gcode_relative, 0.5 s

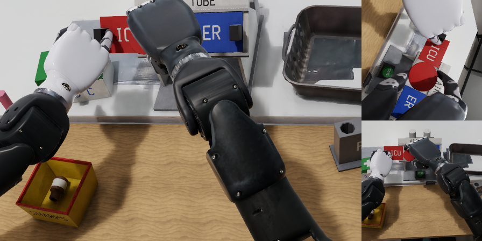R 539 81 194, 51 48 -71, 57 43 70, 42, tips 8 88 167, 8 148 177, -5 102 119, -25 104 120, -43 106 119. L 570 216 127, 68 55 -49, 73 -61 32, 89, tips -18 70 167, -19 172 172, -2 100 118, 18 103 120, 36 106 119. Camera 18 -210 693, 58 31 -76, 22 -95 -22

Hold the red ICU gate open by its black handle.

T1 G91 G1 X9.5 Y0.9 Z-8.8 A0.0 B0.0 C0.0 S0.0
T2 G91 G1 X0.0 Y0.0 Z0.0 A0.0 B0.0 C0.0 S92.7
